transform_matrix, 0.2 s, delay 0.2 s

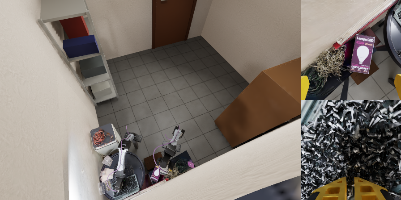R 478 -162 38, 28 14 -95, -23 -95 -21, 4. L 281 172 297, 46 0 -89, -1 -100 0, 93. Camera 448 92 1635, -52 -13 -85, -24 97 0
right matrix: 0.931 -0.233 0.280 0.478 -0.280 -0.950 0.140 -0.162 0.233 -0.209 -0.950 0.038; gripper: 0.004
left matrix: 0.887 -0.012 0.461 0.281 -0.012 -1.000 -0.003 0.172 0.461 -0.003 -0.887 0.297; gripper: 0.093

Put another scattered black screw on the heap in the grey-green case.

right matrix: 0.913 -0.238 0.331 0.489 -0.294 -0.947 0.128 -0.167 0.283 -0.214 -0.935 0.036; gripper: 0.000
left matrix: 0.887 -0.012 0.462 0.281 -0.012 -1.000 -0.003 0.172 0.462 -0.003 -0.887 0.297
